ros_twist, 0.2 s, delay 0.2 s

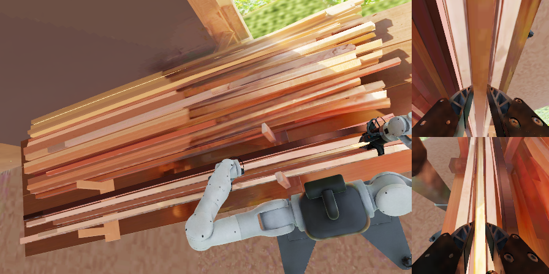R 230 -209 137, 0 56 -83, 100 1 0, 17. L 233 446 142, -1 34 -94, -100 0 1, 21. Camera 1 5 1708, 28 29 -92, -20 -92 -35

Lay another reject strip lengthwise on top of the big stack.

right_twist: {linear: {x: 0.036, y: -0.002, z: 0.089}, angular: {x: 0.02, y: -0.20, z: 0.00}}
right_gripper: {position: 0.000}
left_twist: {linear: {x: 0.034, y: -0.002, z: 0.088}, angular: {x: 0.02, y: -0.18, z: 0.00}}
left_gripper: {position: 0.000}
